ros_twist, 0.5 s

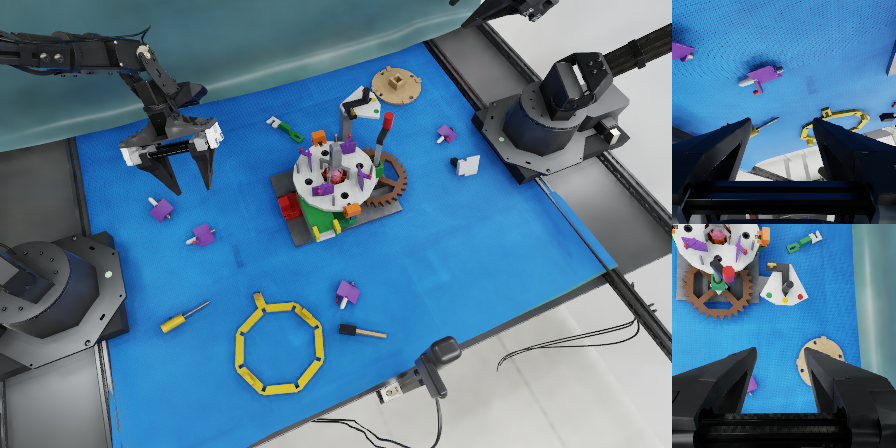R 87 -252 306, 23 56 -79, 97 -4 25, 37. L 87 214 97, -54 -2 -84, -26 -95 19, 47. Camera -331 135 646, 42 -20 -89, -39 -92 2

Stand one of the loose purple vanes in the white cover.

right_twist: {linear: {x: -0.002, y: 0.000, z: -0.001}, angular: {x: 0.00, y: 0.00, z: 0.00}}
right_gripper: {position: 0.038}
left_twist: {linear: {x: 0.016, y: 0.023, z: -0.064}, angular: {x: 0.17, y: 0.29, z: 0.37}}
left_gripper: {position: 0.048}
